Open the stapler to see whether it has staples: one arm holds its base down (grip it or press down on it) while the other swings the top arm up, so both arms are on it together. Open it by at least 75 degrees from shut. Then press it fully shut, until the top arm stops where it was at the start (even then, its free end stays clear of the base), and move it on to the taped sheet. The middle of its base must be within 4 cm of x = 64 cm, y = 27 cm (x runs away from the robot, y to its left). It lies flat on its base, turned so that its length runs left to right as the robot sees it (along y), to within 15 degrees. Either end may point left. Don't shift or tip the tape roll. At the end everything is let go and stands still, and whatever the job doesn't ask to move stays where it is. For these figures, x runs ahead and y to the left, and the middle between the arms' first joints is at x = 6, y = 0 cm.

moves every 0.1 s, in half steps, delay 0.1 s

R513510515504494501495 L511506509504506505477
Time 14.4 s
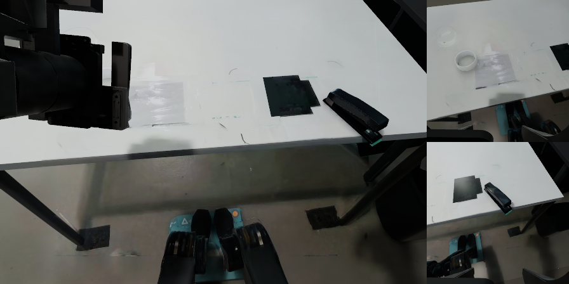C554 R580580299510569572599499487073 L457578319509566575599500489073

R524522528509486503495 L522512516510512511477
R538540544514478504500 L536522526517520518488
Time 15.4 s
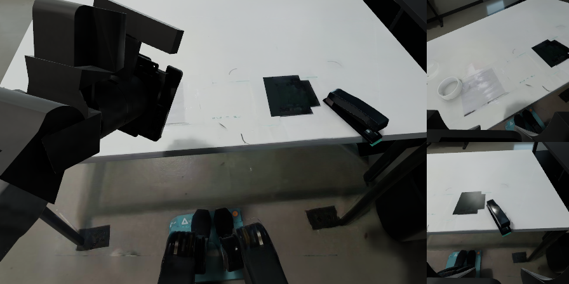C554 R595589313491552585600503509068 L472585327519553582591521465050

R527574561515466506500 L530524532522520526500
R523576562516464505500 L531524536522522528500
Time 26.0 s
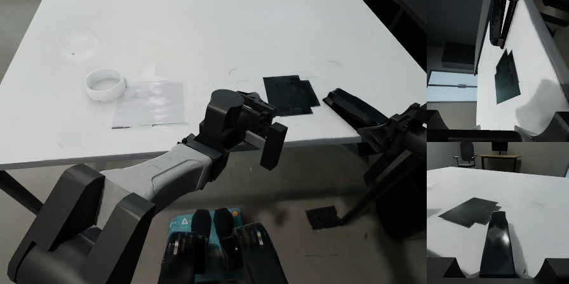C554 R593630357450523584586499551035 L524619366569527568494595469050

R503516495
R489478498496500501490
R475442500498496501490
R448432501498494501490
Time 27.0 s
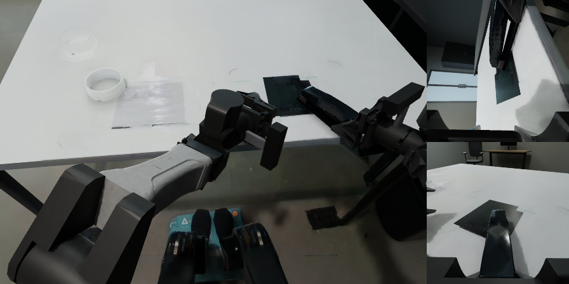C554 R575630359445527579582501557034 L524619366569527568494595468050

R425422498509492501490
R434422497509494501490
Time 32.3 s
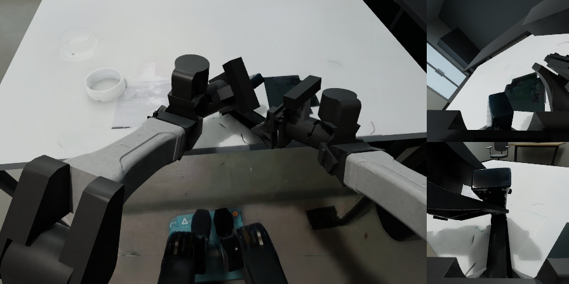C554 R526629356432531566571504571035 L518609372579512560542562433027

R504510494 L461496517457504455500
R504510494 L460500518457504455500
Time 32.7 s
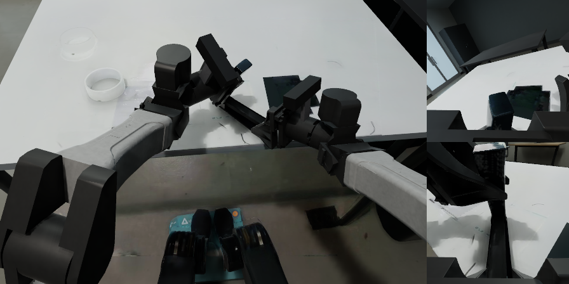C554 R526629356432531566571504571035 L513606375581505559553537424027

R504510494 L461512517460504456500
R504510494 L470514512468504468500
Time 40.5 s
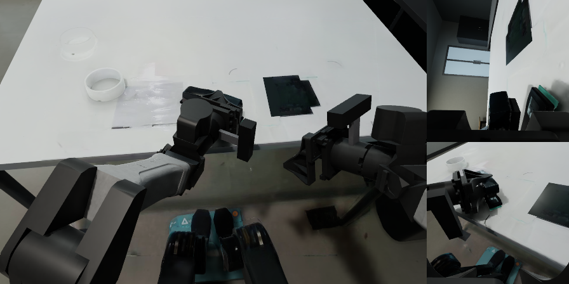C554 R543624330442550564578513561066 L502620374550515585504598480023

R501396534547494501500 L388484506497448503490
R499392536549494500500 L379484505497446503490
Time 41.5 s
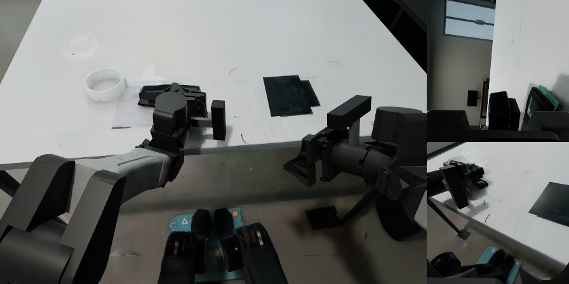C554 R543624329441550564578512562066 L474620380517515597509598483022

R499402536545496502500 L427516484484472508490
R499408536543496502500 L435516484484476508490
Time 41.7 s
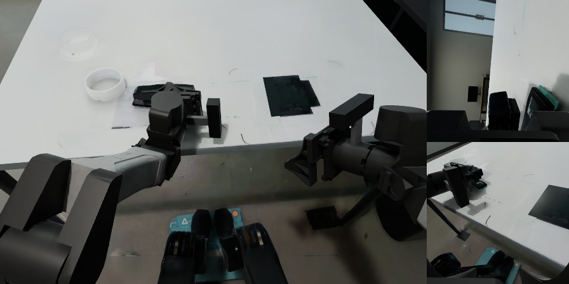C554 R543622329441549565578512562066 L471620380514516598510598483022

R499408536543496502500 L446526478480478509490
R500410538543496502500 L456534475476480510490
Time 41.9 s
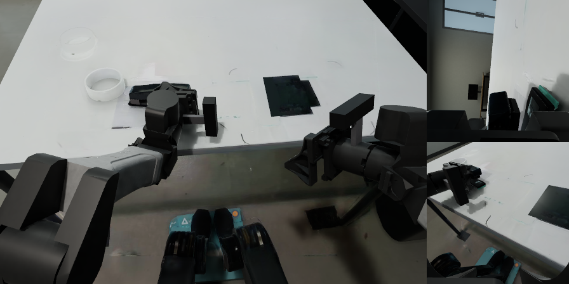C554 R543622329441549565578512562066 L469620380513516598510598483022

R498410537542496500500 L462536475474482511490
R498410537542496500500 L465530476478482510490
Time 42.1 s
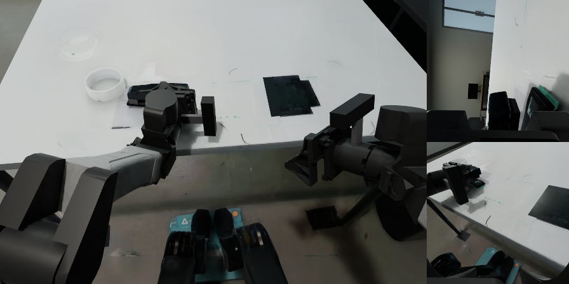C554 R543622329441549565578512562066 L468620380512516598510598483022

R498410539542496500500 L465524478482482508490
R498410539542496500500 L465518478484482508490
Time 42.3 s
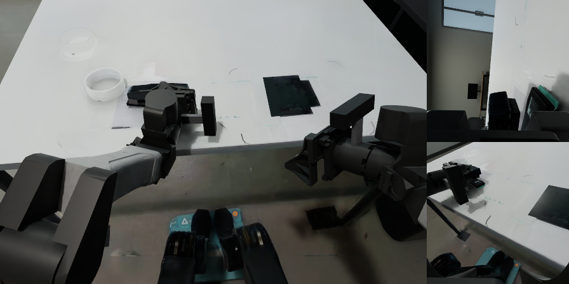C554 R543622329441549565578512562066 L468620380512516598510598483022

R498410537542496500500 L466512480487482506490
R498410537543496502500 L466510480487482506490
R498408537543496502500 L466510480487482506490
R498410537543496502500 L466510480487482506490
R498410537542496500500 L466510480487482506490
R498410537542496500500 L466510482487482506490
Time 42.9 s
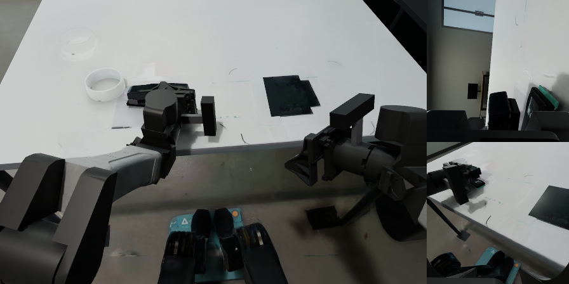C554 R543622329441549564577512562066 L468620380512516598510598483022

R498410539542498500500 L466512482487482506490
R498410539541498503500 L471512484489484506490
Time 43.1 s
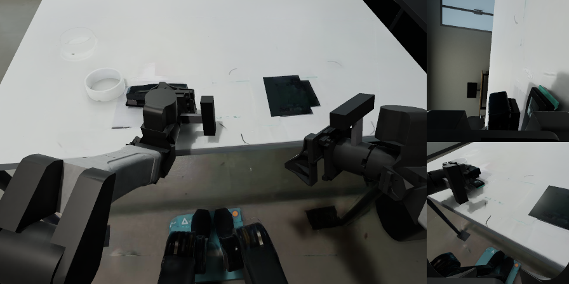C554 R543622329441549564577511562066 L467620380511517598510598482022

R498410539541498503500 L476512485491486505490
R498410539541498503500 L476510485491486505490
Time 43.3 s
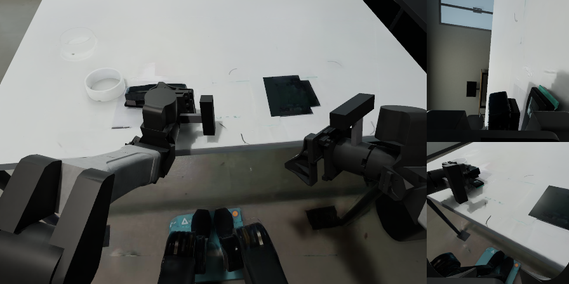C554 R543622329441549564577511562066 L467620380510518598510598481022

R498410537541498503500 L476510485491486505490
R498410537541498503500 L476510485491486505490
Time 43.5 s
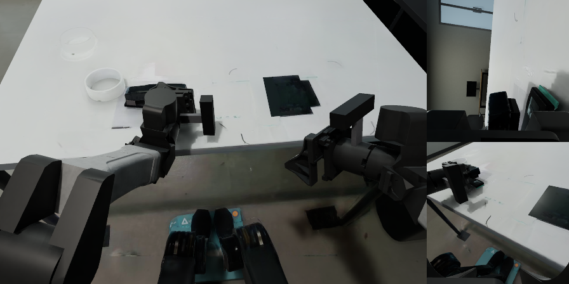C554 R543622329441549565577511562066 L467620380510518598510598481022

R498412539540498501500 L478512486491488505490
R498418539539498502500 L478510486491488505490
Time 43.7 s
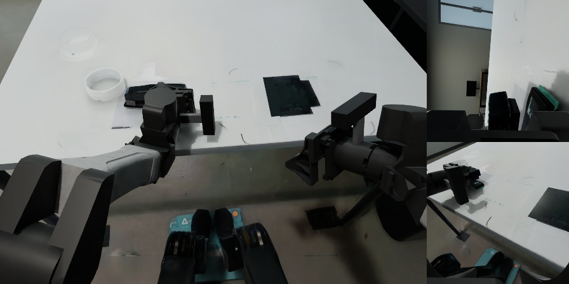C554 R543621329441548565577511562066 L466620380509518598510598481022

R498422539539498502500 L481510487493490504490
R498422539539498502500 L484510489493490504490
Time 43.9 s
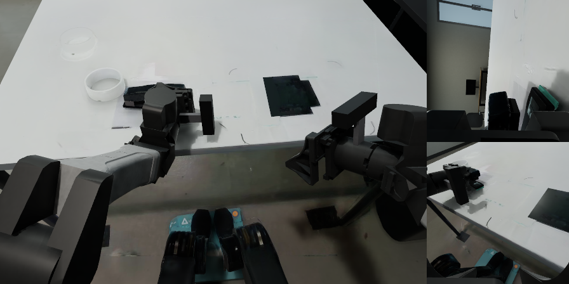C554 R543621329441548565577511562066 L466620379508519598510598480022

R498422539539498502500 L484510491495492504490
R498422539539498502500 L484510491495492504490
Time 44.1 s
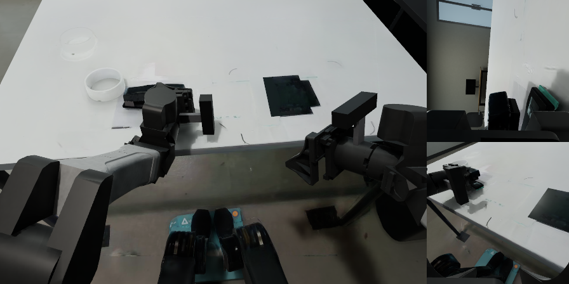C554 R543621329441548565577511562066 L466620379508519598510598480022

R498422539539498502500 L486510490495492504490
R498426539537498502500 L486510490495492504490
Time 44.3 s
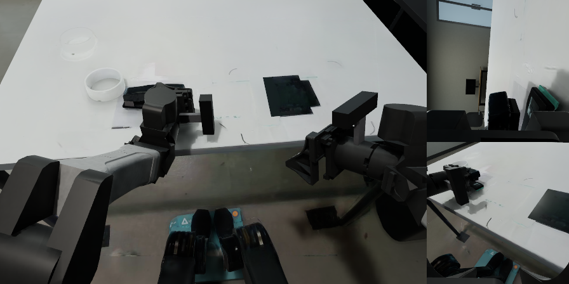C554 R543620329441547566577510563066 L466620379508519598510598480022

R499436536534498501500 L486510490495492504490
R500450532528498501500 L486510490495492504490
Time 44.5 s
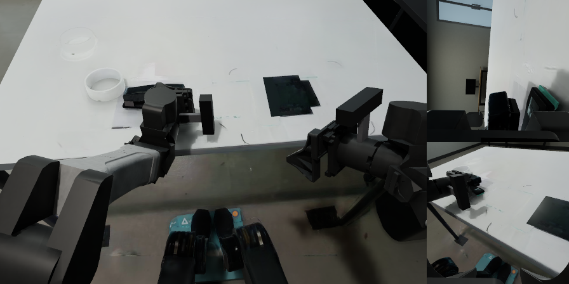C554 R543617330440543567577507563066 L466620379508519598510598480022

R499462530523498501500 L486510490495492504490
R501464527521500499500 L488510489495492504490
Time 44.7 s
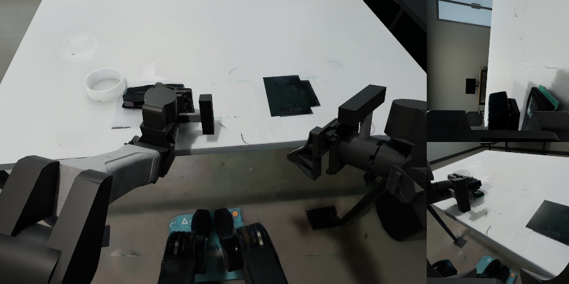C554 R543615331440542568577506564066 L465620379507519598510598480022

R501466527521500499500 L489510491495494504490
R501466527521500499500 L491510492495496504490
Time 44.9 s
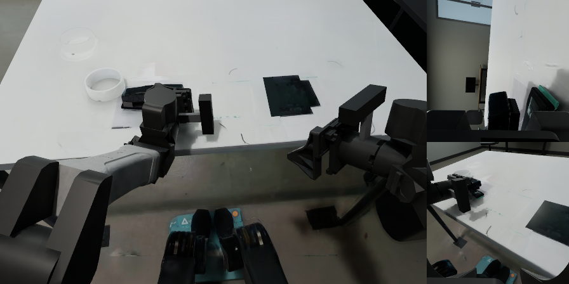C554 R543615331440542568577506564066 L464620379506519598510597480022

R501466527521500499500 L496510495495498504490
R501466527521500499500 L496510495495498504490
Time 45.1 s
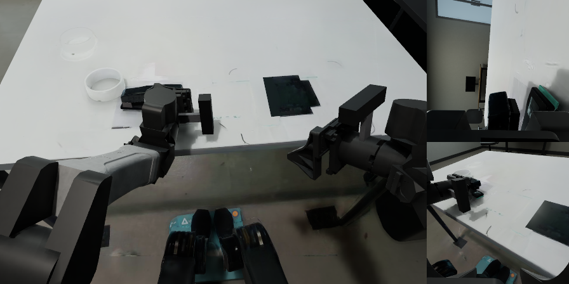C554 R543615331440542568577506564066 L464620379505519598510597480022

R501466527521500499500 L497498497501498502531
R500468525519500500500 L498484501508498499531
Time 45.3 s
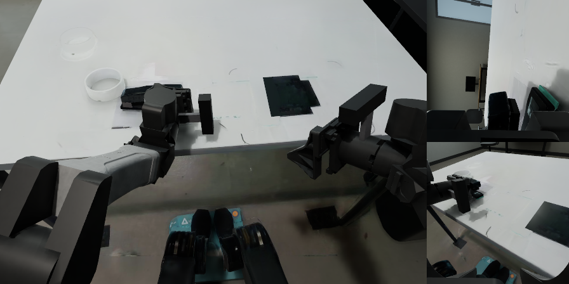C554 R543615331440541569577506564066 L464620379505520598510597480023

R501472521515500499500 L498476501512498498528
R501478515513500500500 L502460506518500496508
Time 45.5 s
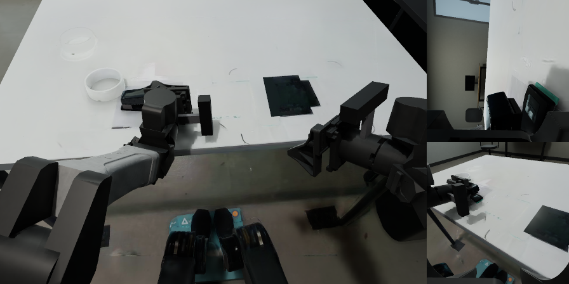C554 R543613332440539570577504564066 L463620378504520598510597480049

R500482513508500499500 L515470501514502497500
R500484513508500499500 L525468498516504497500
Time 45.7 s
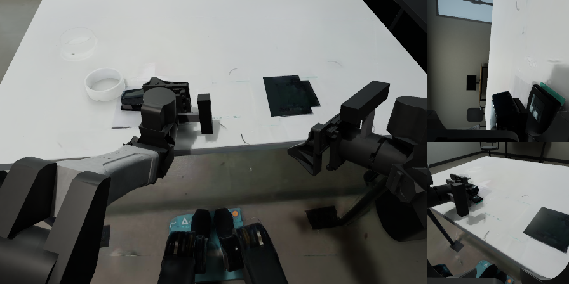C554 R543613333440538570577503564066 L463620378504519598510598481053

R499486511508500499500 L539464485518508496500
R499486511508500499500 L554460473520510496500
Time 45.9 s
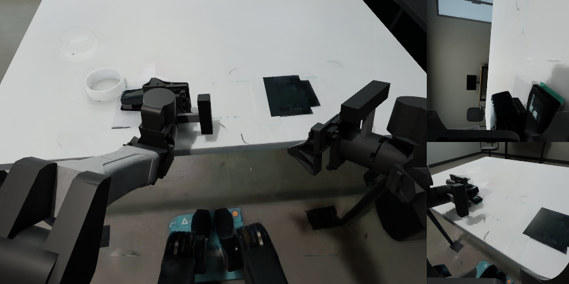C554 R543613333440538570577503564066 L463620378504518598510598481052

R499486511508500499500 L561460456518512496500
R501486510506500500500 L571450449519514494500
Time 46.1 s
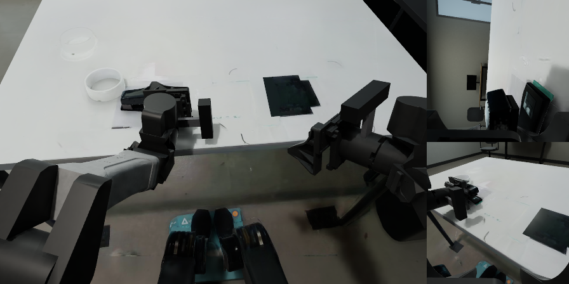C554 R543613333440538570577503564066 L464621375504519598509598481051

R501488510506500500500 L569444435518512492500
R501488508 L561436431518508492500
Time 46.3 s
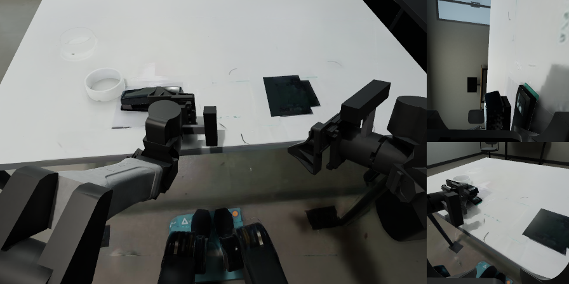C554 R543613333440537571577502564066 L468621371506519598507598480051

R501488508 L547432446520504489500
R501490508 L535402435521492489500
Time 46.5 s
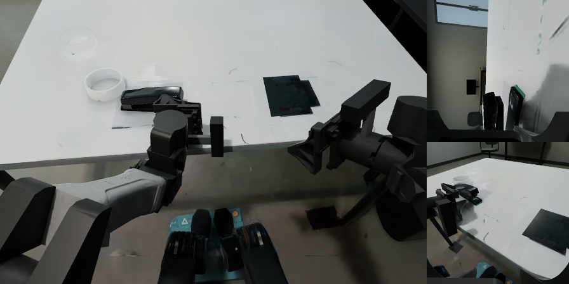C554 R543612333440537571577502564066 L471621364507520598506598479050

R501490508 L526378421521482489500
R501490508 L521386436522484490500
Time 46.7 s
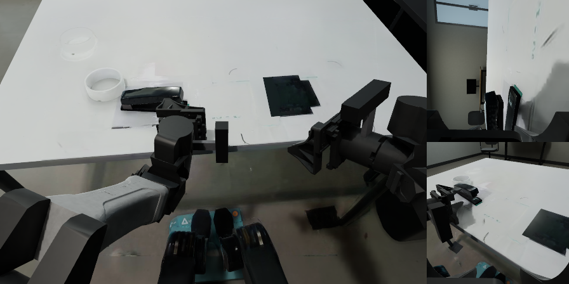C554 R543612333440537571577502564066 L473619359505521598506598479050

R500490506 L518404466523490488500
R500490506 L508444491518494490500
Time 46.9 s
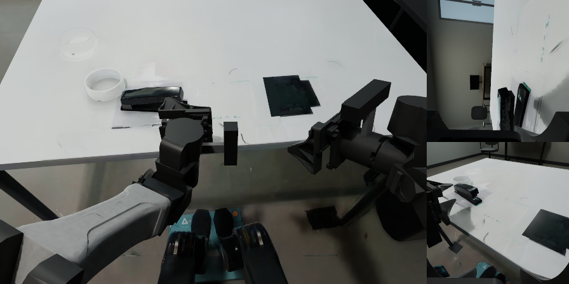C554 R543612333440537571577502564066 L475611354502517599507598483050

R500490506 L503468501512496492500
R500490506 L509468503514500491500
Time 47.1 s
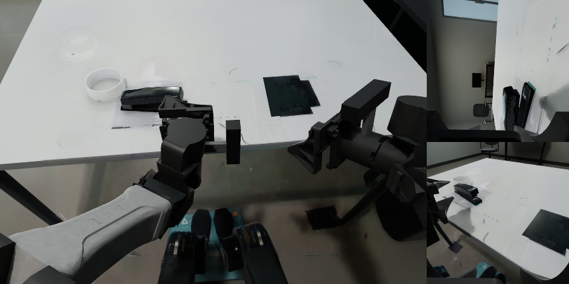C554 R543612333440537571577502564066 L475610353500516599507598484050

R500490506 L512464504515502489500
R500490506 L515462506515502489500
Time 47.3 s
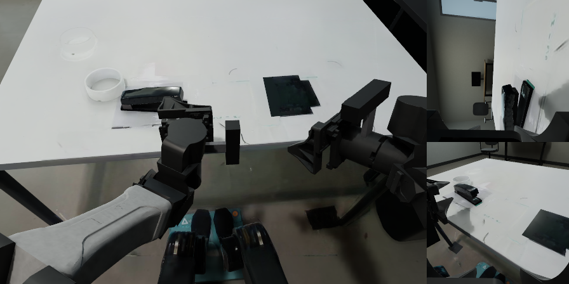C554 R543612333440537571577502564066 L474610353499517599507598483050

R500492506 L515462506515502489500
R499494504 L515462506516504490500
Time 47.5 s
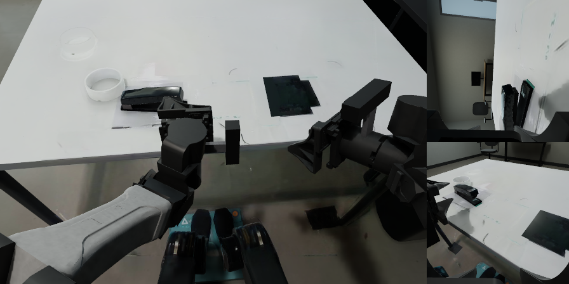C554 R543612333440536571577502564066 L474610352499517598507598483050

R501494504 L517460507518504490500
R501494504 L517460507518504490500
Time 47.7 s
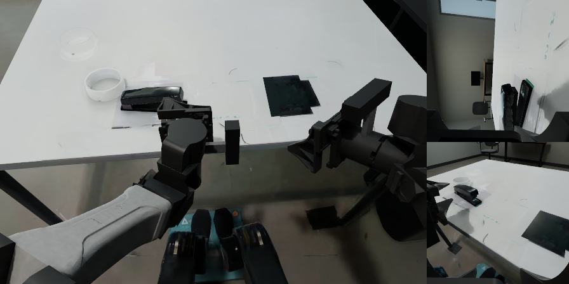C554 R543612334440536571577501564066 L474610352499517598507598483050

R501496504 L517460507518504490500
R501496504 L517460507517504488500
R501496504 L517460507518504490500
R501496504 L515460508518504490500
R499496503 L517460507518504490500
R499496503 L517460507518504490500
R499496503 L517460507518504490500
R501496502 L517460507518504490500
R501496502 L517460507518504490500
R499496503 L513462506516504490500
R501496502 L511466507514502491500
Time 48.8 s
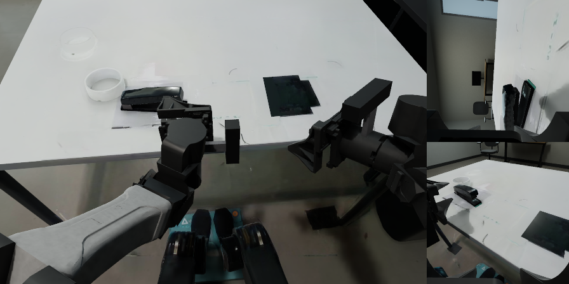C554 R543612334440536571577501564066 L474609353499516599508598484050

R501496502 L508472506512502492500
L508476506510502492500
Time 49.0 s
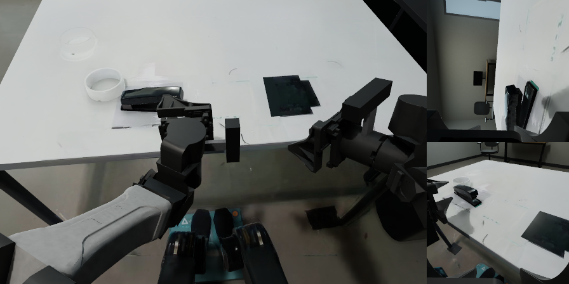C554 R543612334440536571577501564066 L474608353499514599509599486050

L508476506508502493500
L508478506509502495500
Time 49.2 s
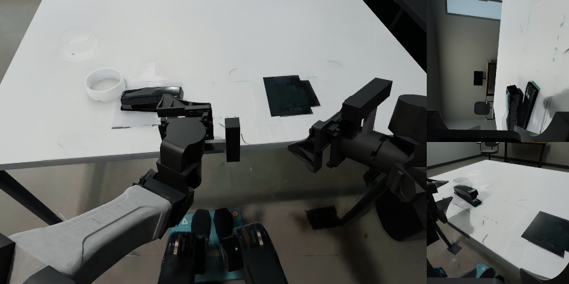C554 R543611334440536571577501564066 L474608353499514599509599486050

L508478506509502495500
L508478506509502495500
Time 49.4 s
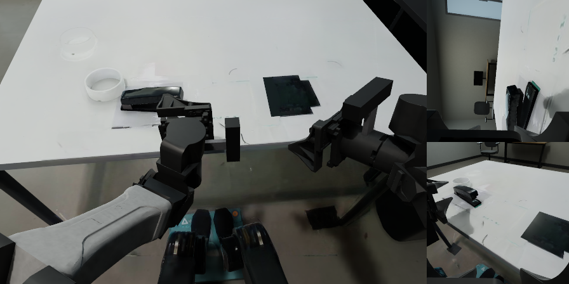C554 R543611334440536572577501564066 L474608353499514599509599487050

L508480504507502496500
L508480504507502496500
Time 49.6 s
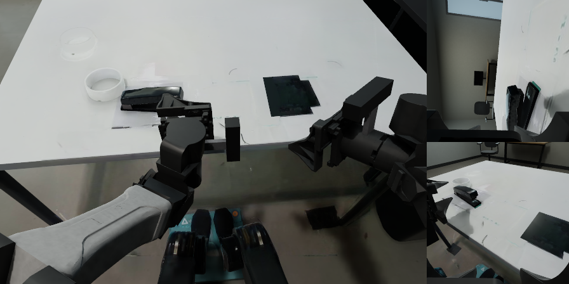C554 R543611334440535572577501564066 L474608353499513599510599487050

L508480504507502496500
L508480504507502496500
L508480504507502496500
L508480504507502496500
L508482504507502496500
L508484504505502496500
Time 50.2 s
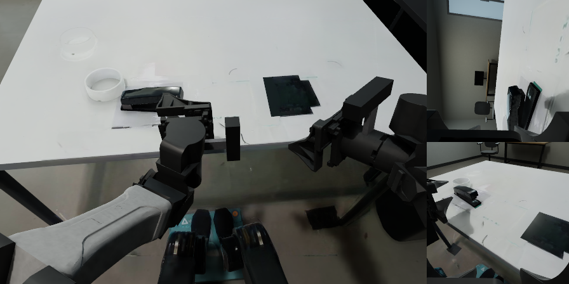C554 R543611334440535572577501564066 L474607353499512599510599488050

L508486504
L506490504
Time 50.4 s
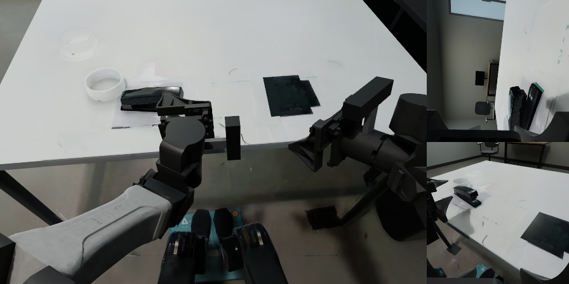C554 R543611334440535572577501564066 L475607353499511599511599489050

L505492503
L505492503
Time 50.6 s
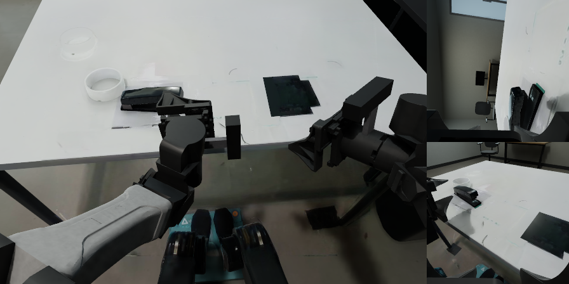C554 R543611334440535572577501564066 L475606353499511599511599489050

done
